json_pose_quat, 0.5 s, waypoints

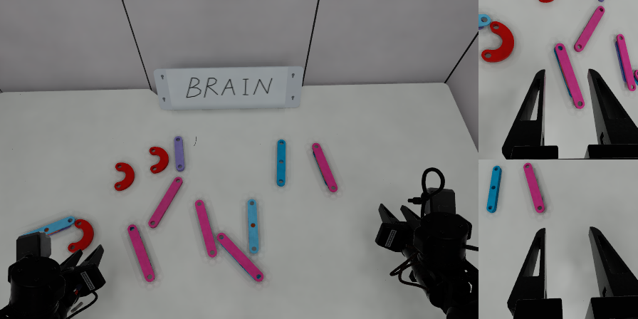R 301 -286 158, 84 8 -53, -3 -98 -18, 36. L 236 267 151, 79 -12 -60, 9 -95 31, 37. Camera 40 -4 847, 48 0 -87, -2 -100 -1
{"right": {"position": [0.301, -0.286, 0.158], "rotation": [0.075, -0.873, 0.057, -0.479], "gripper": 0.036}, "left": {"position": [0.236, 0.267, 0.151], "rotation": [0.120, 0.887, 0.108, 0.432], "gripper": 0.037}}

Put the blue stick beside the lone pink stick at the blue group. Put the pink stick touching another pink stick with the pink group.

{"right": {"position": [0.446, -0.142, 0.093], "rotation": [0.014, -0.945, 0.045, -0.322]}, "left": {"position": [0.312, 0.104, 0.090], "rotation": [0.001, 0.958, 0.128, 0.256], "gripper": 0.036}}
